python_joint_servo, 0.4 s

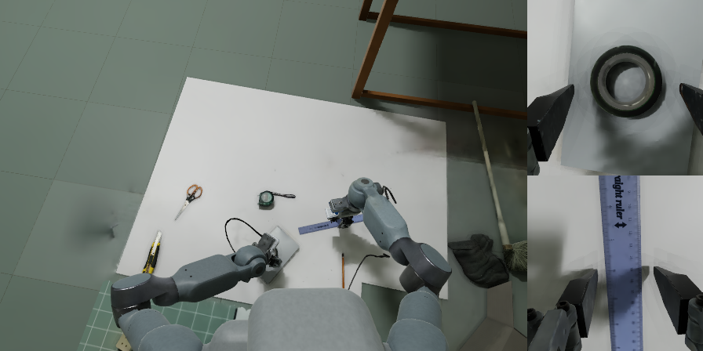R joints -22 66 -30 42 -28 1 -61, 500 -243 23, -2 10 -99, 98 21 1, 46. L joints 33 -58 52 -88 -71 35 -33, 368 31 48, 30 -22 -93, -57 -82 1, 80. Camera 47 59 1489, 41 0 -91, 0 -100 0
right.servo_j([-0.380, 1.149, -0.529, 0.730, -0.480, 0.017, -1.058])
right.gripper.move(0.046)
left.servo_j([0.571, -1.014, 0.912, -1.529, -1.246, 0.620, -0.582])
left.gripper.move(0.080)

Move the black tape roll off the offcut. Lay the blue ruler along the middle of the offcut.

right.servo_j([-0.380, 1.158, -0.531, 0.706, -0.482, 0.026, -1.051])
right.gripper.move(0.045)
left.servo_j([0.532, -1.035, 0.979, -1.479, -1.271, 0.570, -0.570])
left.gripper.move(0.079)
